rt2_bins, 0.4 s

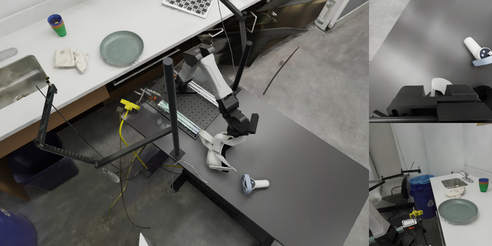R 321 257 0, 16 51 -85, 95 -32 -1, 12. Camera 869 -22 1208, -45 2 -89, 2 100 2

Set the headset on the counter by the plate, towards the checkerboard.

0 128 128 128 128 129 128 215
